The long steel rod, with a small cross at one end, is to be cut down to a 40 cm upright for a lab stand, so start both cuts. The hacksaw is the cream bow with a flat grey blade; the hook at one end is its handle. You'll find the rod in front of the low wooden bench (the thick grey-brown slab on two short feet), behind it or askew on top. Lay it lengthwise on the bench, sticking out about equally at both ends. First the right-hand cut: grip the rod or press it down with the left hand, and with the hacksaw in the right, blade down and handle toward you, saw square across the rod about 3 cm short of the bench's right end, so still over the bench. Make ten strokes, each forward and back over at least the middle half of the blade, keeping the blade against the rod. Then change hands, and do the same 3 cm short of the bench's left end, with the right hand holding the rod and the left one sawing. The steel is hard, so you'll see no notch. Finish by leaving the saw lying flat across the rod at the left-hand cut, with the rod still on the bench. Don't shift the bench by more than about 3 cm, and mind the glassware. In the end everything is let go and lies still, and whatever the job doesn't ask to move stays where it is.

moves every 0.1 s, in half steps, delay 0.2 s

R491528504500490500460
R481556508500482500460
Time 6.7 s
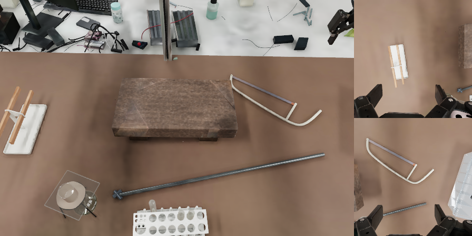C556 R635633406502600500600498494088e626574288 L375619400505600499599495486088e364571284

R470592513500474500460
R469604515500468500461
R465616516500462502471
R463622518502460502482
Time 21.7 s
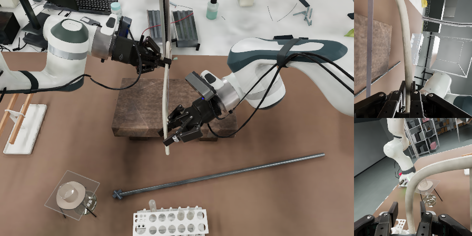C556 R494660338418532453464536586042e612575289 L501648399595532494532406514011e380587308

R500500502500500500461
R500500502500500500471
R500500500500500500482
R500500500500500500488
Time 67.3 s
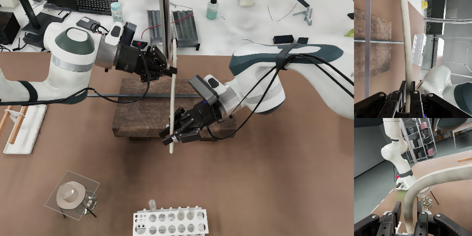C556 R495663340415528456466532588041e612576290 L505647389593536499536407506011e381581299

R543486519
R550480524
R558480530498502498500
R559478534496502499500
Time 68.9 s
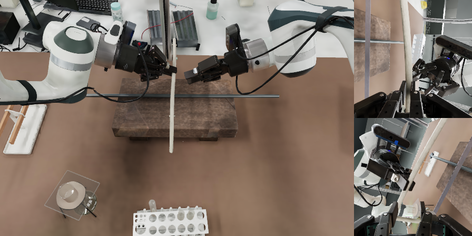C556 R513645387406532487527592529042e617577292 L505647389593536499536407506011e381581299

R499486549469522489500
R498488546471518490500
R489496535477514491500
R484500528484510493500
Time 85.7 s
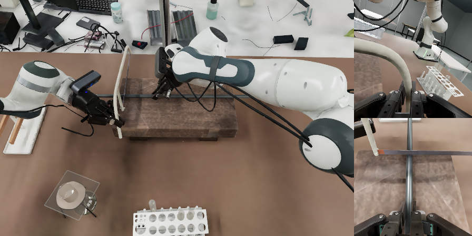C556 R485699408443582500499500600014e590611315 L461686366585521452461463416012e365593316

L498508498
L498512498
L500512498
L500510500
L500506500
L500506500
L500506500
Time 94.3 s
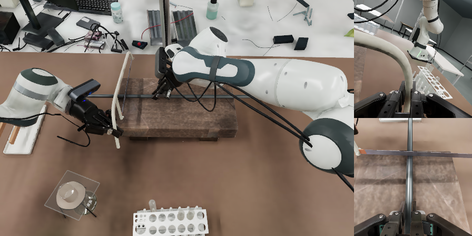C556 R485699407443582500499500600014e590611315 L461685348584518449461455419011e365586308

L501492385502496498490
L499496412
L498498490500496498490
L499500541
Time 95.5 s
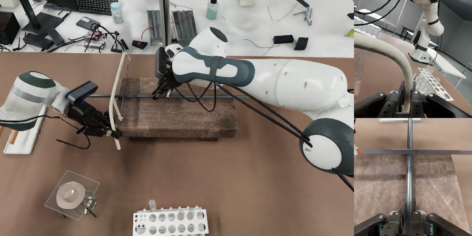C556 R485699408443582500500499600014e590610315 L460685359586516452462457418011e363590313

L499504504
L500502461
L500498398
L500494361
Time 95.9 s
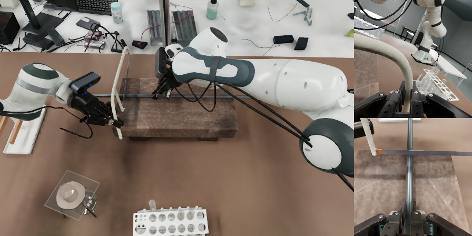C556 R485699408443582500500499600014e590610315 L460685362586516451462456419011e364591314

L498494345
L499494349
L500494381
L500496410
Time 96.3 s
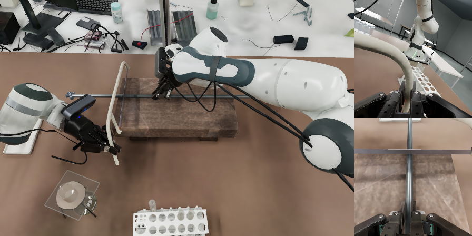C556 R485699408443582500499500600014e590610315 L461684332586516451462456419011e366580301

L499498488
L501500541
L501504604
L498508631
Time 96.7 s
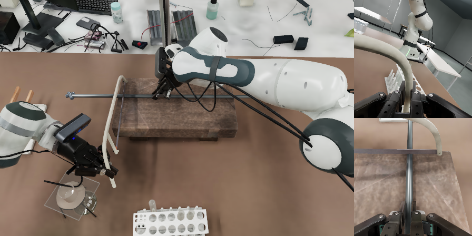C556 R485699408443582500499500600014e590610315 L461683324586517452462457418011e367576295

L497510636
L497508626
L499508607
L499508598
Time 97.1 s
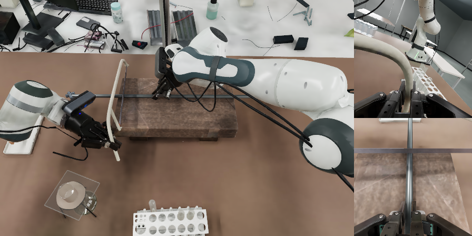C556 R485699408443582500499500600014e590611315 L460684349586516452462457418011e364585308

L500506576
L499506562
L499504504
L500504461
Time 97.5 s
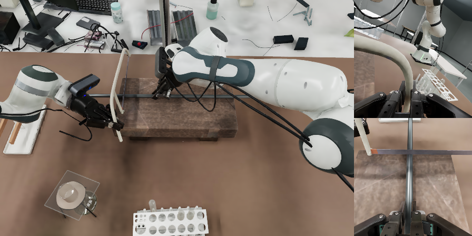C556 R485699408443582500500500600014e590611315 L461685364586516451462456419011e363592315

L500500398
L500494361
L498494343
L499494347
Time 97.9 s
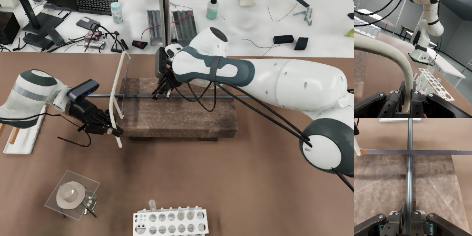C556 R485699408443582500499500600014e590611315 L461684348585516451461456419011e364586309

L500494381
L501496412
L499498488
L498502539
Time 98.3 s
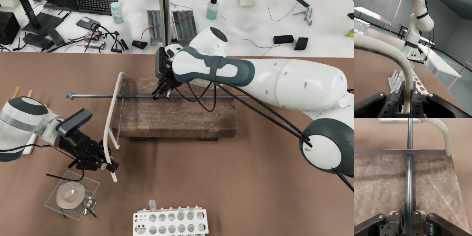C556 R485699408443582500499500600014e590611315 L461683322586517451462456418011e366576296

L500504602
L498508631
L498510638
L498508628
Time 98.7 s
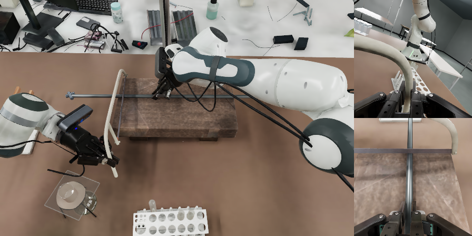C556 R485699408443582500499500600014e590611315 L461684337586517452463457418011e365580301

L499506607
L501506598
L500508576
L499508562
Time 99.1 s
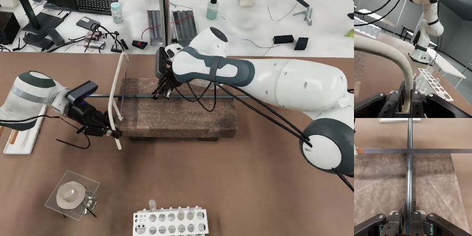C556 R485699408443582500500499600014e590611315 L461685359586516451462457418011e363590313

L499506504
L500504461
L500500398
L499494359
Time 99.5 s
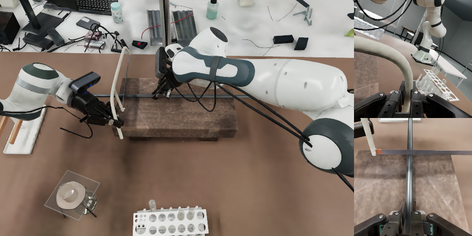C556 R485699408443582500500499600014e590611315 L461685362586516451462457418011e363591314

L498494343
L499494349
L500494381
L500496410
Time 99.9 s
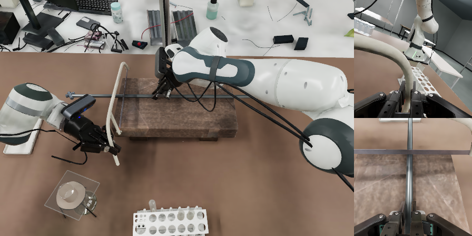C556 R485699408443582500499500600014e590610315 L461684332586516451462456419011e365580301

L499498486
L499500541
L499504605
L498510631
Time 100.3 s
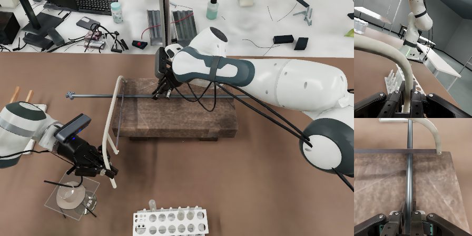C556 R485699408443582500499500600014e590610315 L461683324586517452462457418011e366577295

L499510635
L500508627
L500506609
L499508598
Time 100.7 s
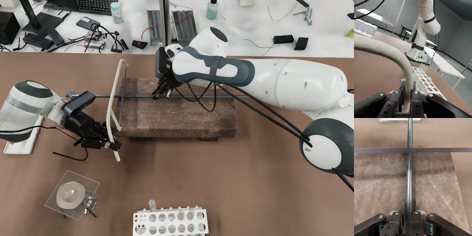C556 R485699408443582500499500600014e590610315 L461684349586516452462457418011e363585308

L500508576
L499508560
L499506533
L498506517
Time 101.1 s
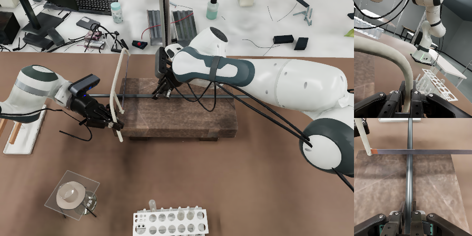C556 R485699408443582500500500600014e590611315 L461685364586516451462457419011e362593316

L497506507
L499506506
L499506506
L499506506
L499506506
L499506506
L498504484
L498502462
L496498400500500500490
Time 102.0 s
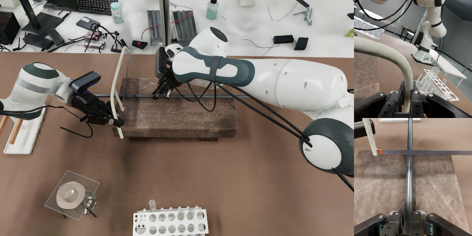C556 R485699408443582500500500600014e590611315 L461685366586516451462457418011e363593316

L496492353
L498490333500502500490
L499488340
L499488375498502498490
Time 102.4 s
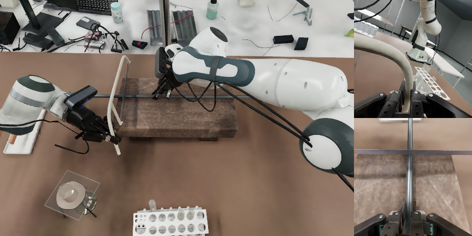C556 R485699407443582500499500600014e590610315 L460685341585517451461457418011e364584306

L497492404
L498494480500502498490
L497496531
L499500597
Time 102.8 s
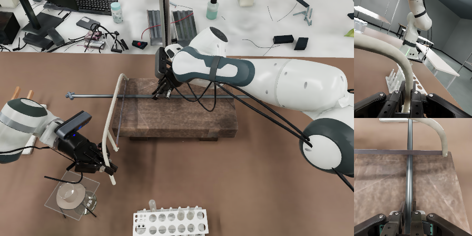C556 R485699407443582500499500600014e590610315 L460684322585517450460457419011e366577297

L498506628
L498506631
L500502621
L502502602
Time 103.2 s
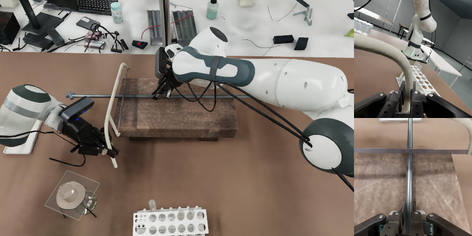C556 R485699407443582500499500600014e590610315 L459685345585516450460457419011e363584306

L502504594
L502504571
L500502557
L500500502
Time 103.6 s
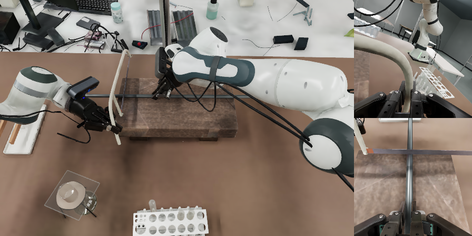C556 R485699408443582500499500600014e590610315 L459685363585516449460457419011e362593316

L501498457
L500496391
L500490352
L499490338
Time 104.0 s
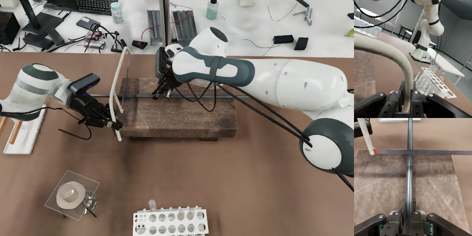C556 R485699408443582500499500600014e590610315 L460685357584516449459457419011e363591313

L500488344
L501490377
L501492403
L500494482
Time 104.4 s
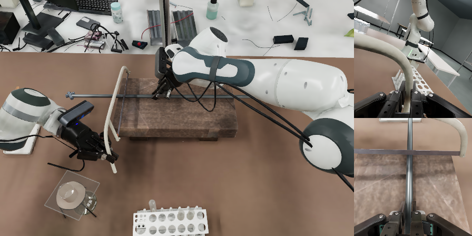C556 R485699408443582500499500600014e590610315 L460684326584517449460457419011e365579300

L500496535
L500500600
L498506628
L499506633
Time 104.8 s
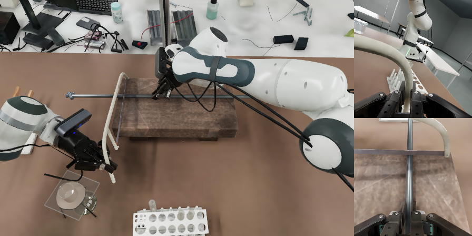C556 R485699408443582500499500600014e590610315 L460684330585517450460457419011e365579299

L501504623
L502502602
L502502594
L501502569
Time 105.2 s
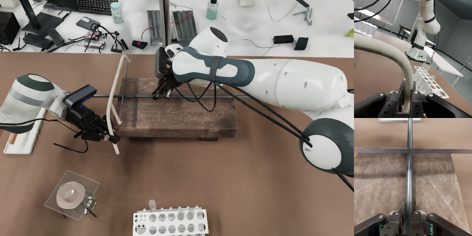C556 R485699408443582500500500600014e590611315 L459685355585517450460457419011e362589313

L500502557
L500502500
L501500459
L501496393
